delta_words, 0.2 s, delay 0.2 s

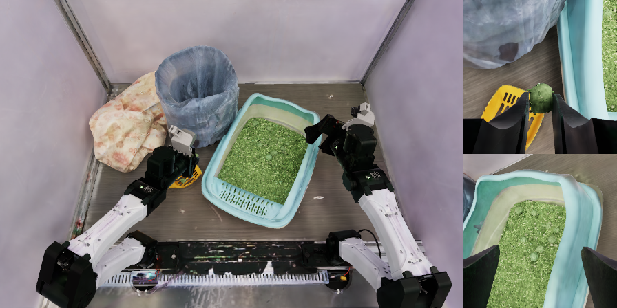R 273 728 477, -10 36 93, 89 44 -8, 87. L -129 820 445, 41 41 81, 90 -2 -44, 22. Camera 978, 0 87 49, 100 0 0

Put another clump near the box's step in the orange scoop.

R tipaway 0 L left 72 down 92 away 13 tipnear 15 ccw 11 tipleft 7 close 6
